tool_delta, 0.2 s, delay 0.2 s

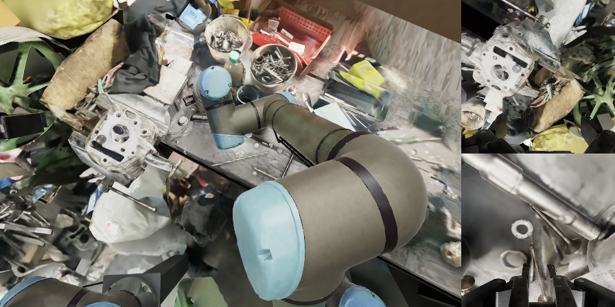R -76 798 435, -20 90 38, -88 0 -47, 22. L -329 389 163, -2 87 49, -100 1 -6, 87. Camera 815, 3 96 28, 100 -3 0

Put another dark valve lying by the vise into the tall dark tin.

R500500500500500501478 L500500500500500500501
